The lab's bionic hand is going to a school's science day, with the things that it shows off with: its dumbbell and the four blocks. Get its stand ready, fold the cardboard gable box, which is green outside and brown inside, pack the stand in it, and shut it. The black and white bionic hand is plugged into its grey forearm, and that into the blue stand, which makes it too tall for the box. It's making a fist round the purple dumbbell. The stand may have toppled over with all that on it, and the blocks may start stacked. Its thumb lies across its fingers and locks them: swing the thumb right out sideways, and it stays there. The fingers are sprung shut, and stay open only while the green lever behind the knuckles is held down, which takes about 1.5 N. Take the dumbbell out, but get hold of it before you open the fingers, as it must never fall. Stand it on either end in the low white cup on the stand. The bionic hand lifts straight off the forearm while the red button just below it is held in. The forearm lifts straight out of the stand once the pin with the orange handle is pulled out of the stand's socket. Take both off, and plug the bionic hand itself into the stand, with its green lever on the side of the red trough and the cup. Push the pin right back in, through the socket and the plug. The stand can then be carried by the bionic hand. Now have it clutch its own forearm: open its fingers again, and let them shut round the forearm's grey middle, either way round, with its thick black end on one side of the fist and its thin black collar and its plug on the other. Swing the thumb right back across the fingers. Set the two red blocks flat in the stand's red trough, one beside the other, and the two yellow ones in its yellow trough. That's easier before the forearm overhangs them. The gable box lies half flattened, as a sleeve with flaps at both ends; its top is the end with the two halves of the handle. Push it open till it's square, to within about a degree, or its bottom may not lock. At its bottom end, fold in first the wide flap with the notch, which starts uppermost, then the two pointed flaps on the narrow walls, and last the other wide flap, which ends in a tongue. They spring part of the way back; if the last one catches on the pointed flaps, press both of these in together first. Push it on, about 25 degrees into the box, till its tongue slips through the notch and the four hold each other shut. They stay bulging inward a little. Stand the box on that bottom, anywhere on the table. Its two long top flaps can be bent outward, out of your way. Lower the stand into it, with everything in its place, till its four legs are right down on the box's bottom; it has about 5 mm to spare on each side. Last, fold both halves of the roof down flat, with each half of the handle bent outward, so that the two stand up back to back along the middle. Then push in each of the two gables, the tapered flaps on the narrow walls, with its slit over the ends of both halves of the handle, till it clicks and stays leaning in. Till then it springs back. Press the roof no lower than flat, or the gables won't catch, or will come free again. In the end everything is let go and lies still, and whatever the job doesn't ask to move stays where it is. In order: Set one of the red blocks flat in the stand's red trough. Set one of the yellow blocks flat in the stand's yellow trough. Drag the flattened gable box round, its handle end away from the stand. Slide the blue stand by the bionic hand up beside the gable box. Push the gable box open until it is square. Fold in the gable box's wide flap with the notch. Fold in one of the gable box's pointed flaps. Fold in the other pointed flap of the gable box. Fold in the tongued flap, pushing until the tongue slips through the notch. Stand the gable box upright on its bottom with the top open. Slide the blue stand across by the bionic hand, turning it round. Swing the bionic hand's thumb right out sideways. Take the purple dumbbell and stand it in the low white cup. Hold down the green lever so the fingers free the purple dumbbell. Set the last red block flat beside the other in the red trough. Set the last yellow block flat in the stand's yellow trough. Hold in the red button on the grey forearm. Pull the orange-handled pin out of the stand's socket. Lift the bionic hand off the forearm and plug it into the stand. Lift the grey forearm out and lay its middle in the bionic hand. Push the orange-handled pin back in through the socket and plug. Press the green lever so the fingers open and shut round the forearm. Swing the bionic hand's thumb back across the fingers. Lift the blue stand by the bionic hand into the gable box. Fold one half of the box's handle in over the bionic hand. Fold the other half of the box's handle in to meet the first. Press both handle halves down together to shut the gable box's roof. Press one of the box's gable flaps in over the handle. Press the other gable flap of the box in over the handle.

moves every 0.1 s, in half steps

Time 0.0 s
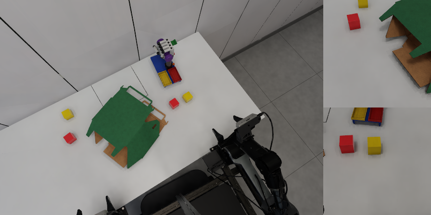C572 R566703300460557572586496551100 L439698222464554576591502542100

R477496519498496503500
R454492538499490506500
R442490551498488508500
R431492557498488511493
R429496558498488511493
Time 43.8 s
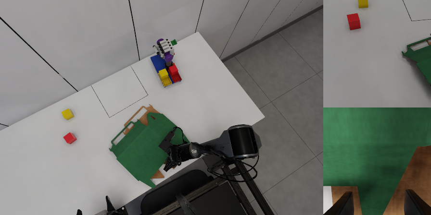C572 R517753268501600502563498578045 L439698222464554576591502542100

R493514500
R493504500
R496502500
R496502500
R496502500
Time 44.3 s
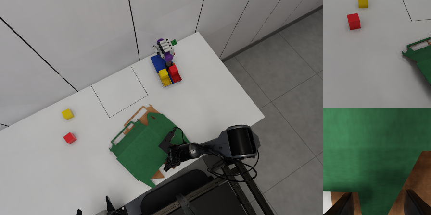C572 R517754268500600502563499578044 L439698222464554576591502542100

R496502500499500502474
R497502501499500502474
R499500502499500502487
R499500502500500500494
R500500500500500500494
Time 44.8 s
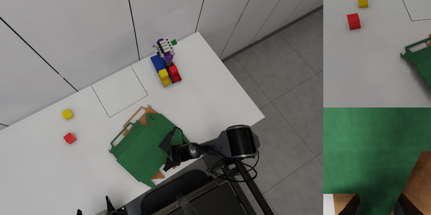C572 R517754268499600502563499578025 L439698222464554576591502542100

R500500500500500500494
R500500500500500500504
hold
R503498530500484500500
R508496558500470500500
R511496579502458501500
R510494585502454501500
R506492585502452501500
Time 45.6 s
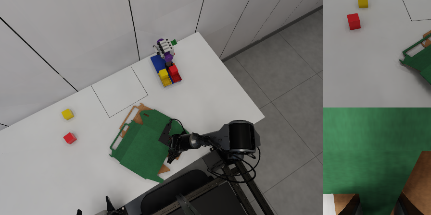C572 R518754278500600501547499588025 L439698222464554576591502542100

R501492584502450501500
R495492583502450501500
R491492583501450503500
R486492582502450501500
R485494580502450501500
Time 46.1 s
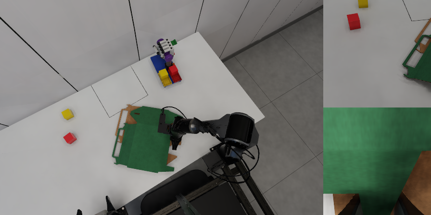C572 R518754295498600501515499599025 L439698222464554576591502542100

R483494576503450499500
R482494573503450499500
R480494569501450498500
R480494569501450498500
R486494547501464498500
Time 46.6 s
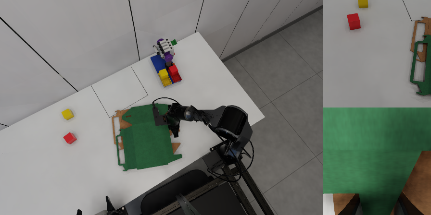C572 R513754311497600501479498598025 L439698222464554576591502542100

R487494538501468498500
R486494536501472498500
R483494536501470498500
R489494526501478498500
R491494523501482498500
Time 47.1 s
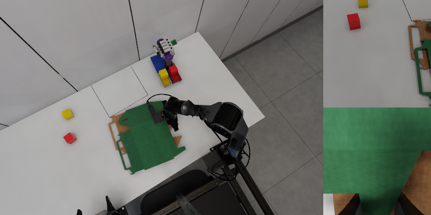C572 R510754317497600501461498592025 L439698222464554576591502542100

R493494519501484498500
R491494520501484498500
R491494520501484498500
R491494520501484498500
R491494520501484498500
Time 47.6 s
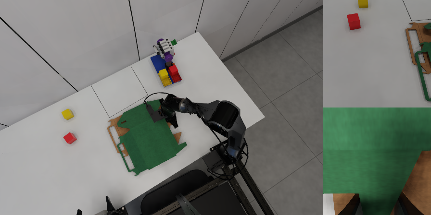C572 R508754320497600501452498588025 L439698222464554576591502542100

R495494516501488498500
R498494511501494498500
R500494507
R501494505
R501494505
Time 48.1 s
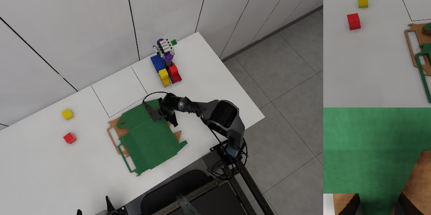C572 R507753321497600501449498586025 L439698222464554576591502542100

R501496505
R501496505
R501496505
hold
hold
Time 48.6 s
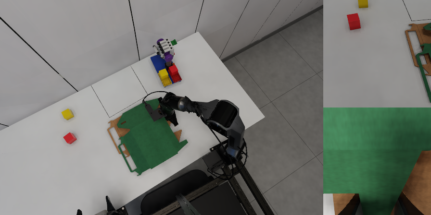C572 R507753322498600501448498586025 L439698222464554576591502542100

hold
hold
R500500500499500502521
R498500499499500502521
R498500499499500502513
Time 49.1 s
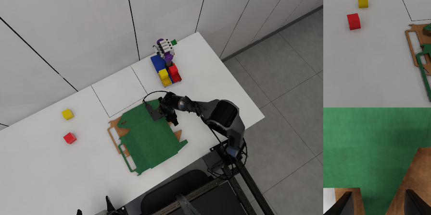C572 R508753322498600501448498585045 L439698222464554576591502542100

hold
R499470497
R499440497
R500418504501508505500
R501412514501514510500
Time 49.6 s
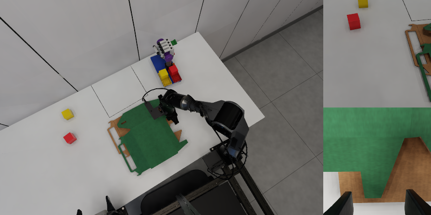C572 R507744323496600502449496586046 L439698222464554576591502542100

R502428529503526518505
R503444539505534524505
R500454544507540527505
R498458547508542530500
R495460548508542533505
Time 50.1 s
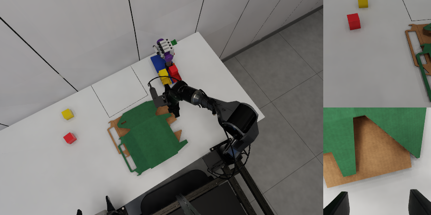C572 R508733332483598509470486594053 L439698222464554576591502542100

R495460548508544533500
R497460549508544533505
R495458551508544533500
R495458551510542534500
R495456551509542536500
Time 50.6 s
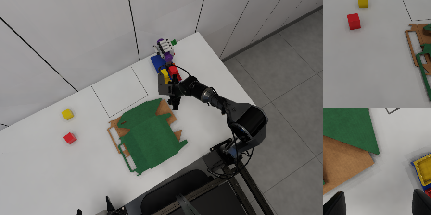C572 R509725342468592523501476597059 L439698222464554576591502542100

R494456553509542536506
R496454554509544536506
R496454554510544534506
R496454554510544534500
R498454555510542534505
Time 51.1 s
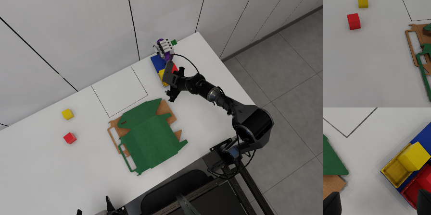C572 R508717353458582539534475591068 L439698222464554576591502542100

R500452556510542534500
R502452555511540532505
R502450555513542533500
R501450557513540533505
R501448557513540533500
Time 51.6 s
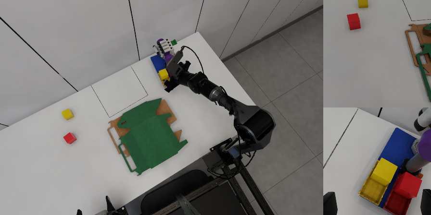C572 R509709363456570556562479575076 L439698222464554576591502542100

R501448557513540533500
R499446557514540536500
R496444558514540536506
R493448554512538535506
R493452554512536535506
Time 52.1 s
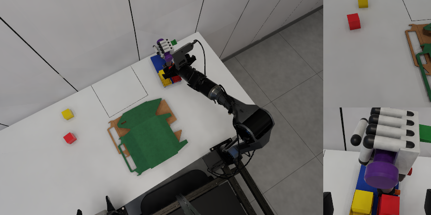C572 R511700375463556574585489551083 L439698222464554576591502542100

R491454550511536532500
R489470531507522523500
R490484513505512512500
R492496502
R494500499
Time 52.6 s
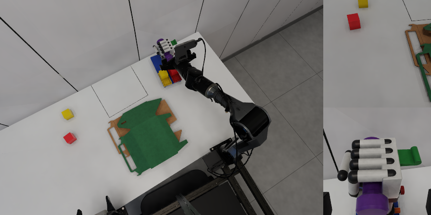C572 R511695381467549581592499539085 L439698222464554576591502542100

R494502499
R492502498
R494502499
R497500498
hold
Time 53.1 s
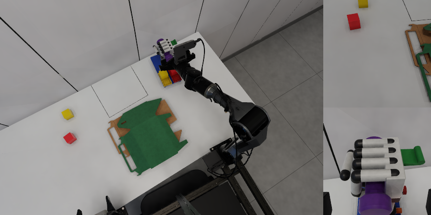C572 R510695380467549581592498539085 L439698222464554576591502542100

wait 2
R492506514
R486514527500498500500
R483518532
R485518529
R488512523
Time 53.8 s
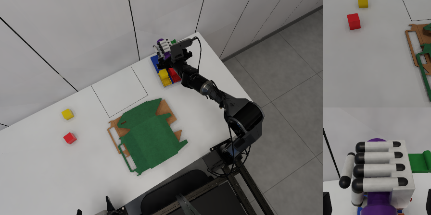C572 R507698384467549581592497539085 L439698222464554576591502542100

R492506521500498500495
R493506519499498502495
R494506518
R494508518
R493510517
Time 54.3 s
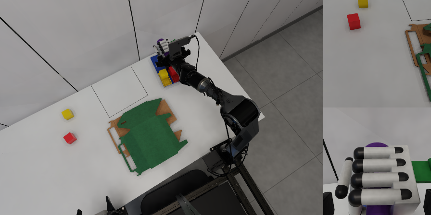C572 R505700388467549581592497540081 L439698222464554576591502542100

R495508513
R498504508
R500500504
R500498504
R500498504
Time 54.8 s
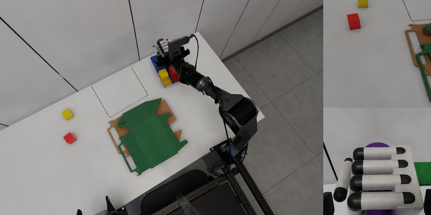C572 R505701389467550580592497540081 L439698222464554576591502542100

R500498504
hold
hold
hold
hold
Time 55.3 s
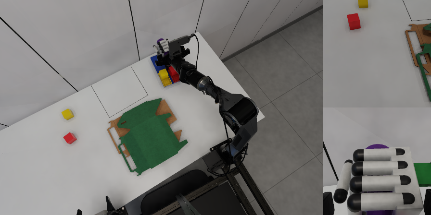C572 R505701389466549580592498540081 L439698222464554576591502542100

hold
R501500498500500500460
R501500498500500500460
R503472495502500501460
R503444490502500501460
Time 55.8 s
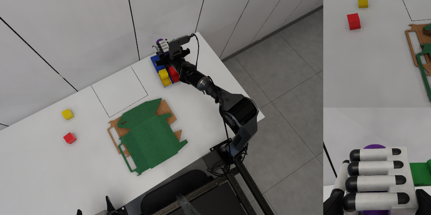C572 R505701389466550580592498540063 L439698222464554576591502542100

R479436476502498501460
R459428464504498500460
R458430468508496502490
R467432478510494506490
R480436491511494509490
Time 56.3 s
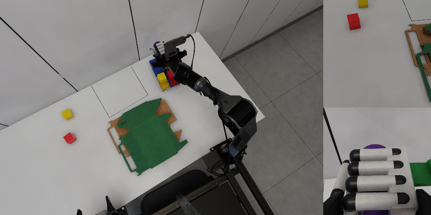C572 R501699385468554578592497539063 L439698222464554576591502542100

R462440482512494507490
R437440469512494507490
R426442463511494509490
R415444459512492512490
R412444457512492512490
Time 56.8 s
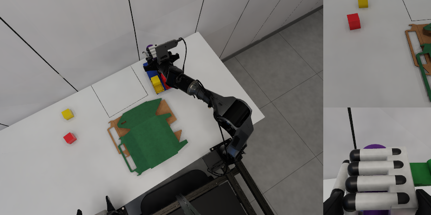C572 R491699380467554577591498540063 L439698222464554576591502542100

R424444464511492509490
R425444462512492507490
R421444460512494507490
R430444465511496509490
R424446460510494511490
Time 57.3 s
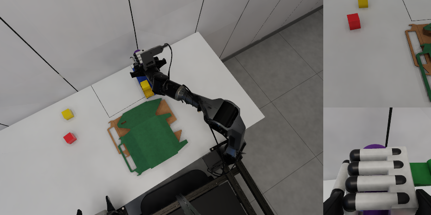C572 R477699372465554577590498543063 L439698222464554576591502542100

R421446458510492511490
R427446462511494509490
R424446460511494509490
R421446458510494511490
R430446461510494511490
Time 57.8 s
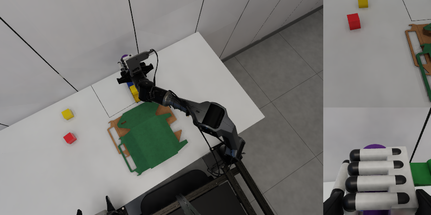C572 R463699366463553576589498545063 L439698222464554576591502542100

R428446457508494510490
R424446455507494511490
R431444459507494511490
R436450460508494510490
R445456463508494510490
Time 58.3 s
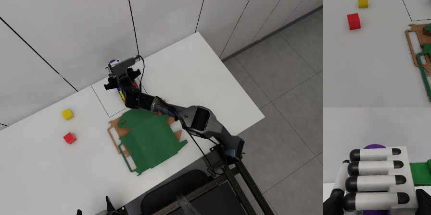C572 R449700359461552576588498547063 L439698222464554576591502542100

R454460468508494510490
R466460475507494509490
R475470480507496509490
R484478484507496509490
R486482485505496508490
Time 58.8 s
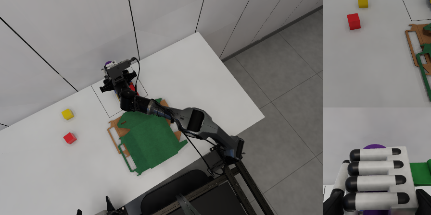C572 R446700357460551577588498547063 L439698222464554576591502542100

R486486485505496508490
R482488483504494509490
R482494483504494509490
R482498483502494508490
R482500483502494508490
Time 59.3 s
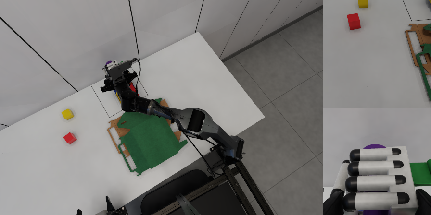C572 R446700358460549577589498546063 L439698222464554576591502542100

R481500482501494505490
R481498482501494505490
R481498482501494505490
R481498482501494505490
R481498482501492505490
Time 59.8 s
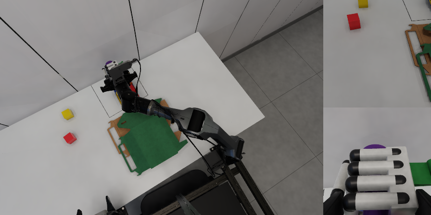C572 R446700358460548578588499547063 L439698222464554576591502542100

R482498483500494504490
R486498485500494504490
R491500488
R493500489
R494500490
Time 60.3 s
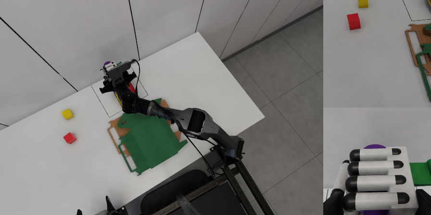C572 R445700357457547577587499549063 L439698222464554576591502542100

R495500492
R497500494
R499500495
hold
hold
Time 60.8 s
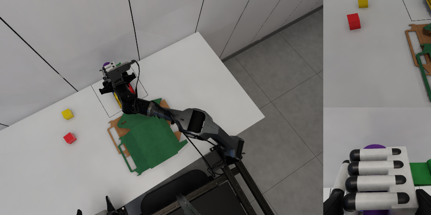C572 R444701356457547577587500549063 L439698222464554576591502542100

hold
hold
hold
R503498502498502499522 L499510513492496486500
R507498504500502500522 L499520525484494472500
R509498505501500498518 L498528534480490460495
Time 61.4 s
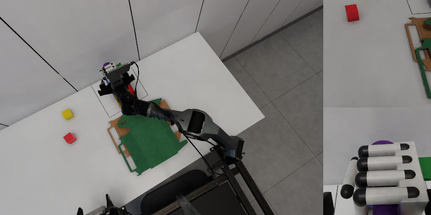C572 R443701353454548575586503550083 L439701224467562572590498543099

R518496517505504496500 L500526539480488456495
R517496522506504494500 L499524541482486457494
R517496522506504494500 L498522543483486458500
R527486505507504492500 L500522544483486458495
R538476487507504492500 L500522544483484458500
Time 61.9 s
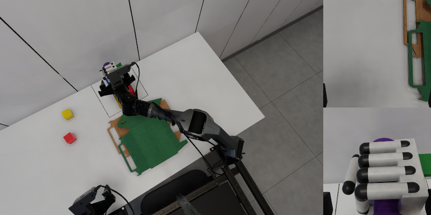C572 R444701352454549574586504551084 L438707231483580558582479553090

R545464471504502493500 L499522546483482458500
R550456462504500493500 L498524547482480459500
R552452459502488492500 L498524547484482460494
R556454456499476490500 L499522548486480461494
R542470476499480490500 L500512535491486472500
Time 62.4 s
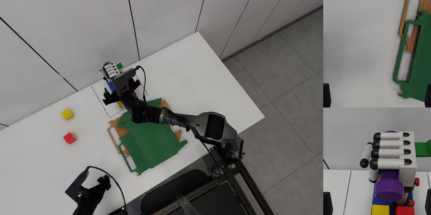C572 R450691339446550568580505560084 L438713239500589545568466566084

R540474472500474493494 L499514537491484472500
R544478465500468493494 L497520540488480470500
R538484476502474492500 L498516534491484476500
R540482472503474495500 L497518536490480473493
R544484465504470498500 L499522541490480471493
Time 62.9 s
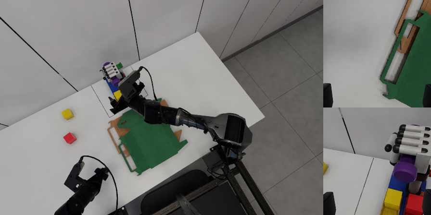C572 R455686328433552553565507576078 L438717245512592538553461575079

R539492477505476496500 L499518537491484476500
R541492471507474500492 L498520538491480476500
R543496463509472501492 L496524542489478472500
R539500470507476500500 L496518537491480476500
R539504465510476503495 L497520540491480476492
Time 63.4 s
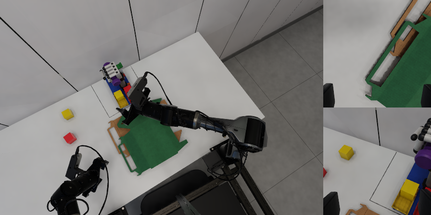C572 R462684316421548538547508588070 L437722252524592532536461585075

R543510458511474504500 L498522543491478476492
R543512458511476504500 L497522540490478478500
R541518454513476505495 L499522541490476478495
R541526450513478505495 L498522543490476478495
R541532443516476505500 L499524546491476476500
